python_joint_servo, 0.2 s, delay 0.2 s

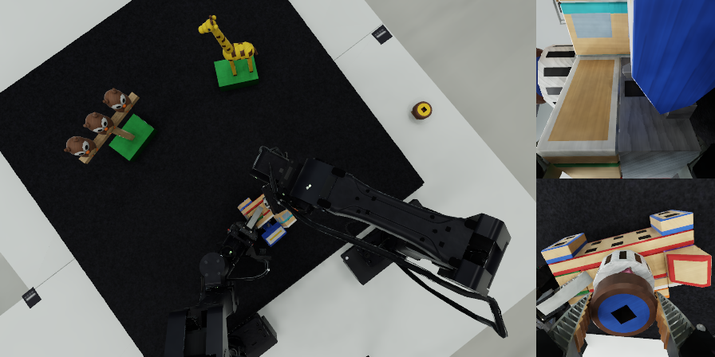R joints 31 97 75 -60 -13 40, 272 -69 142, 0 27 -96, -17 -95 -26, 51. L joints -27 116 19 81 38 105, 272 7 64, 38 -89 -24, -2 25 -97, 62. Camera 294 -49 833, 5 -3 -100, -57 -82 0
right.servo_j([0.540, 1.694, 1.305, -1.045, -0.225, 0.704])
right.gripper.move(0.051)
left.servo_j([-0.469, 2.031, 0.324, 1.416, 0.657, 1.838])
left.gripper.move(0.062)

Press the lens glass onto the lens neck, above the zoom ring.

right.servo_j([0.543, 1.698, 1.288, -1.020, -0.222, 0.714])
right.gripper.move(0.030)
left.gripper.move(0.041)
